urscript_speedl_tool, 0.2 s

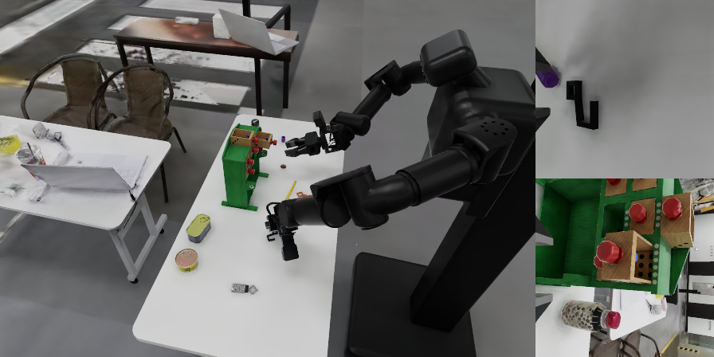R 85 868 1086, -94 34 9, 9 -2 100, 43. L 30 997 810, -15 82 55, -97 0 -25, 32. Camera 1042, 0 69 73, 100 0 0

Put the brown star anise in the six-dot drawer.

speedl(in_tool([-0.096, 0.057, 0.017, 0.23, -0.31, -0.11]), a=5) # right
rq_move(152) # right
speedl(in_tool([0.000, 0.000, 0.000, 0.00, 0.00, 0.00]), a=5) # left
rq_move(178) # left
